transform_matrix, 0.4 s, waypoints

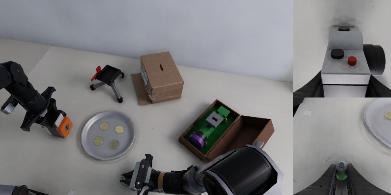R 151 44 21, -3 86 -50, 100 3 0, 13. L 257 343 100, 0 -17 -99, 100 4 0, 42. Camera 1 -67 688, 58 15 -80, 25 -97 0
right matrix: -0.013 1.000 -0.029 0.151 0.503 0.031 0.864 0.044 0.864 -0.003 -0.503 0.021; gripper: 0.013
left matrix: -0.035 0.999 0.004 0.257 0.985 0.035 -0.171 0.343 -0.171 -0.002 -0.985 0.100; gripper: 0.042

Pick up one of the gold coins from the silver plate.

right matrix: -0.013 0.999 -0.031 0.149 0.518 0.033 0.855 0.042 0.855 -0.005 -0.518 0.017; gripper: 0.032
left matrix: -0.035 0.999 0.006 0.257 0.985 0.036 -0.169 0.343 -0.169 0.000 -0.986 0.100; gripper: 0.067
